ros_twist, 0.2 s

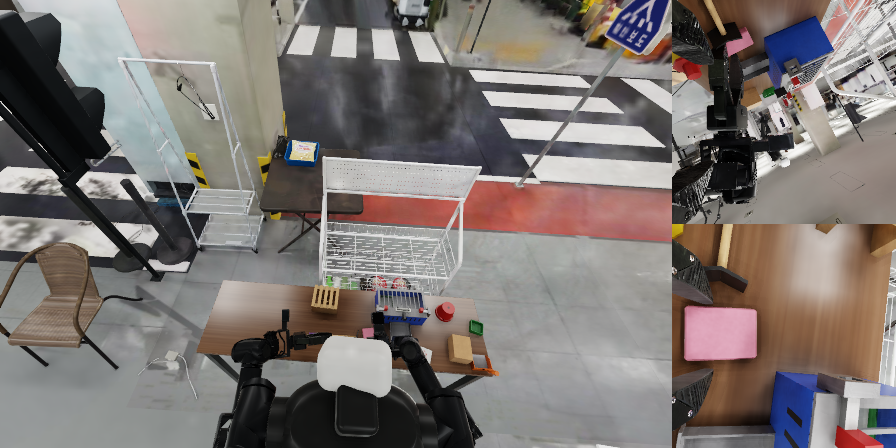R 356 -124 25, 41 6 -91, 13 -99 0, 66. L 316 36 172, 19 -98 -4, -42 -12 90, 92. Camera -51 58 1303, 64 0 -77, 4 -100 3

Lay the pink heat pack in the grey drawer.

right_twist: {linear: {x: 0.002, y: -0.002, z: 0.001}, angular: {x: 0.01, y: -0.01, z: 0.00}}
right_gripper: {position: 0.026}
left_twist: {linear: {x: 0.000, y: 0.000, z: 0.000}, angular: {x: 0.00, y: 0.00, z: 0.00}}
left_gripper: {position: 0.092}
